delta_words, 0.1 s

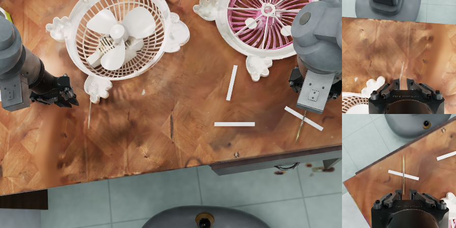R 104 807 236, 0 100 0, -93 0 36, 18. L -420 782 252, 1 100 -7, -98 0 -20, 17. Camera 868, -22 94 26, 97 23 0

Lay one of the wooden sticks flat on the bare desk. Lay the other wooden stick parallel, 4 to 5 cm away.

R up 1 near 1 tipaway 0 close 1 L right 3 near 4 tipaway 2 cw 9 close 1
